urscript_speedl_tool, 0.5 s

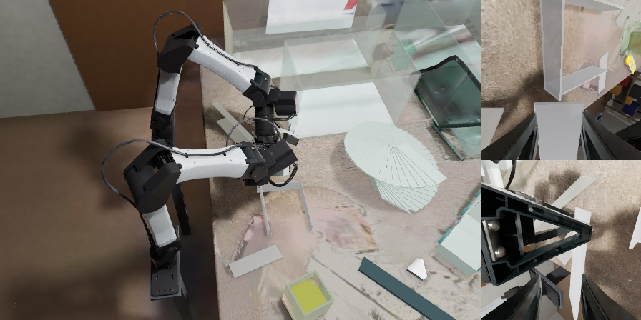R 34 949 670, -6 71 70, 8 70 -71, 40. L 75 987 697, 3 75 -66, 13 -65 -75, 42. Camera 1082, 0 81 58, 100 0 0

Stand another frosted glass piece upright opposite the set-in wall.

speedl(in_tool([0.000, 0.000, 0.001, 0.01, 0.00, 0.00]), a=5) # right
rq_move(155) # right
speedl(in_tool([0.000, 0.001, 0.000, 0.00, -0.01, 0.00]), a=5) # left
rq_move(174) # left
